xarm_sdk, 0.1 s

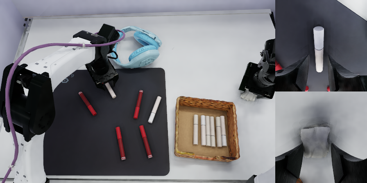R 363 -396 18, 34 -18 -92, -38 -92 4, 53. L 393 138 23, 15 11 -98, 50 -86 -2, 34. Camera 10 -17 737, 44 5 -89, 2 -100 -4
right.set_servo_cartesian([363.2, -396.4, 17.7, 177.4, -22.7, -21.6])
right.set_gripper_position(470)
left.set_servo_cartesian([393.1, 137.7, 23.3, -178.8, -10.8, 30.0])
left.set_gripper_position(298)

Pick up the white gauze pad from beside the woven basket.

right.set_servo_cartesian([369.2, -392.6, 18.7, 178.2, -23.0, -21.0])
right.set_gripper_position(412)
left.set_servo_cartesian([395.0, 136.7, 21.2, -179.1, -11.1, 30.3])
left.set_gripper_position(300)
